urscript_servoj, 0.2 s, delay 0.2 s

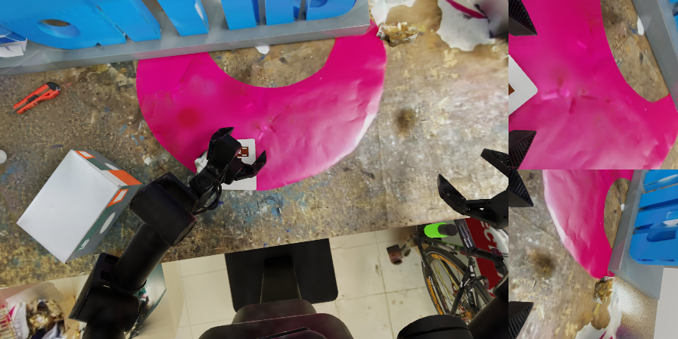R joints 34 -7 -60 -137 -5 40 74, 263 -450 159, 76 30 -58, 36 -93 0, 103. L joints -10 30 -36 -125 32 63 5, 398 0 9, 48 -50 -72, -71 -70 1, 103. Camera 297 -47 852, 2 6 -100, -15 -99 -6
servoj([0.6021, -0.1305, -1.0472, -2.3976, -0.0914, 0.6959, 1.2889]) # right
rq_move(0) # right
servoj([-0.1782, 0.5191, -0.6319, -2.1812, 0.5588, 1.1023, 0.0927]) # left
rq_move(0) # left

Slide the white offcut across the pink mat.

servoj([-0.1596, 0.5253, -0.6416, -2.1724, 0.5464, 1.0783, 0.1027]) # left
